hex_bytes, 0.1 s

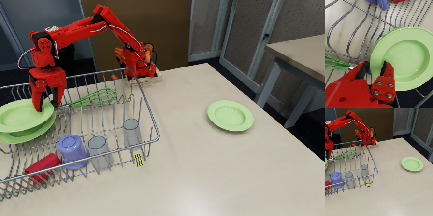R -282 307 355, -14 98 -16, -70 -21 -68, 21. Camera 382, 1 66 75, 100 -1 0

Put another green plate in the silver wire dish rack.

8017FA7FF80B800800AE2
